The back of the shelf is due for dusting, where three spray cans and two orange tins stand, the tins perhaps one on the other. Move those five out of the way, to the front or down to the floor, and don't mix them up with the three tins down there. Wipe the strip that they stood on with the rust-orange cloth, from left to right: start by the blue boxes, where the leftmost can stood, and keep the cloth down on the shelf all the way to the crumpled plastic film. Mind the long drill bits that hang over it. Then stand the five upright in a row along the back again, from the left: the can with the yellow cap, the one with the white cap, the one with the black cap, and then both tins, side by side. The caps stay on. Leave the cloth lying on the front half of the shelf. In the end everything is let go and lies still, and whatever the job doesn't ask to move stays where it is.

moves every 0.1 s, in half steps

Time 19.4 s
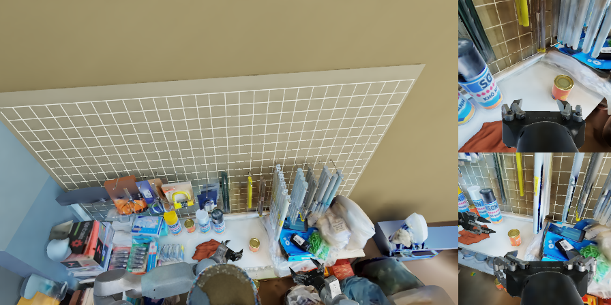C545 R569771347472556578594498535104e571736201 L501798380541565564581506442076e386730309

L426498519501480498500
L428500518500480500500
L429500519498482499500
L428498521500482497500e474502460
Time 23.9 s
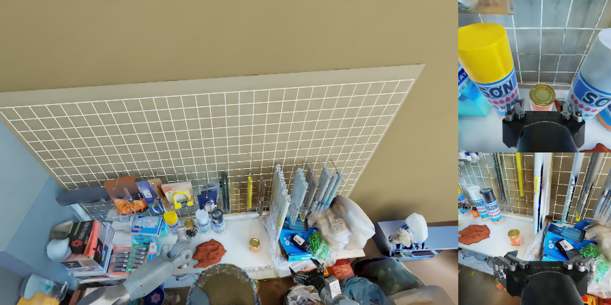C545 R569771347472556578594498535104e571736201 L434806412493564577600499509066e378734293

L507506511
L505504512
L505500512
L506498508
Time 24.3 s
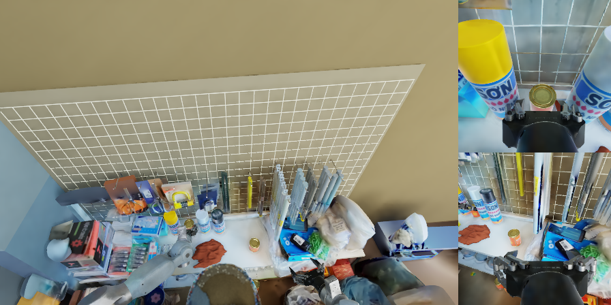C545 R569771347472556578594498535104e571736201 L434807413493564577600499509066e379735294

L506498505
L507498504
L507496504
L507496504
L506496502
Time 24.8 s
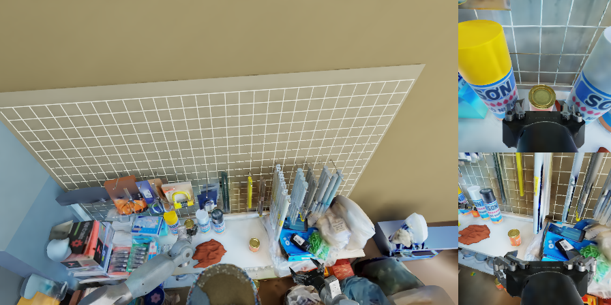C545 R569771347472556578594498535104e571736201 L434807414493564577600499509066e379735294

L504498501
L504498501
hold
hold
hold
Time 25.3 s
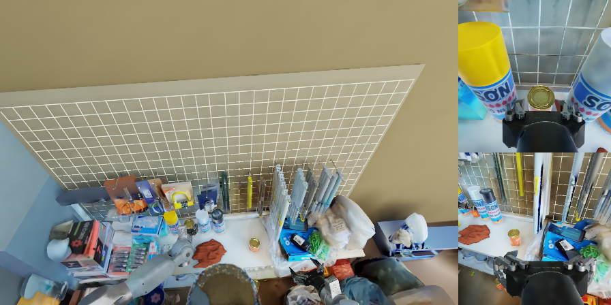C545 R569771347472556578594498535104e571736201 L434806414494564577600499509066e380735294

hold
L500502500500498500460
L500502500500498500460
L498502499500500500460
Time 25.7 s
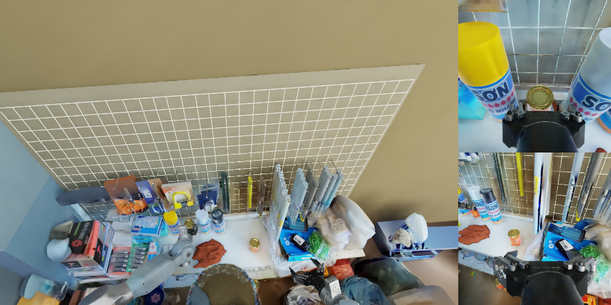C545 R569771347472556578594498535104e571736201 L435806414494564577600499509055e380735294

L497502497500500500460
L496502499500498500460
L498502499500498500460
L501486490500502500490
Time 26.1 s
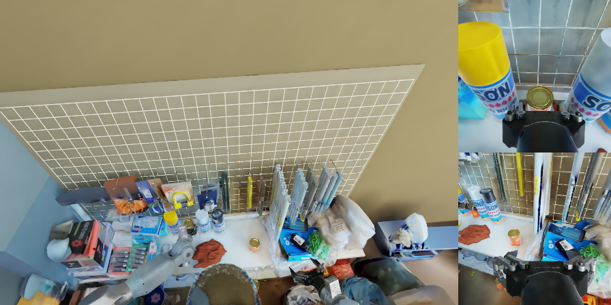C545 R569771347472556578594498535104e571736201 L435806414494564577600499509055e379735294

L503472481
L504458461502508501490
L511454446502514501490
L510448425500520503490
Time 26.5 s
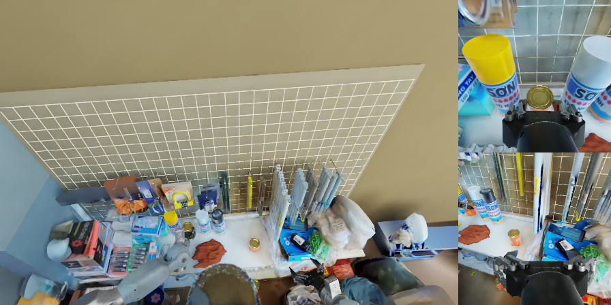C545 R569771347472556578594498535104e571736201 L435799405498564577600501502055e373730288

L516444412500524500490
L530450421500524500490e461464441
L543460437500522503490e478480458
L545466452502520501490
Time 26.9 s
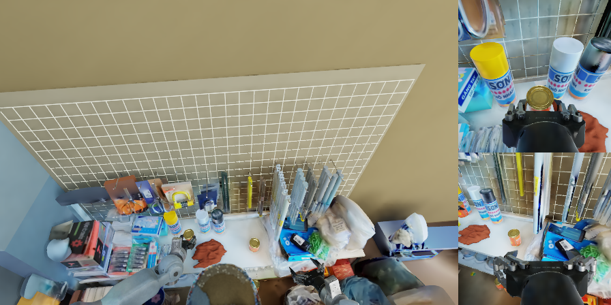C545 R569771347472556578594498535104e571736201 L441791391509564576599502486055e366723279

L554478472502518501490
L567492485500516500490
L580494491500516500490
L548492498502510501490
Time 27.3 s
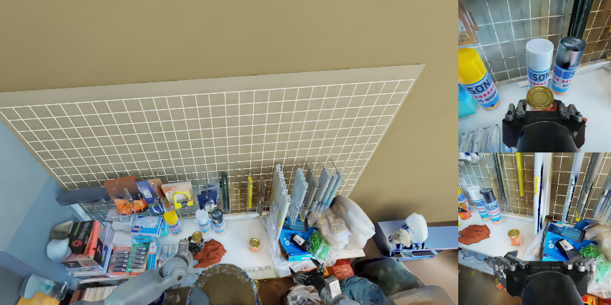C545 R569771347472556578594498535104e571736201 L453790387517564575597503476055e368725281

L551492498501510498490
L561494499502514501490
L579494496502518501490e526532525
L547494497500510500490e517518514
